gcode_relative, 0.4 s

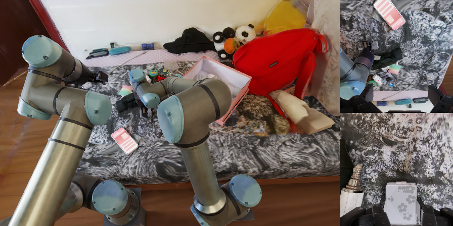R 506 157 17, 0 0 -100, -100 -6 0, 47. L 378 307 421, 49 0 -87, 0 100 0, 88. Camera -166 14 980, 57 0 -82, -4 -100 -3

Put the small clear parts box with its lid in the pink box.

T1 G91 G1 X0.5 Y-0.3 Z23.1 A0.1 B-0.1 C0.0 S6.3
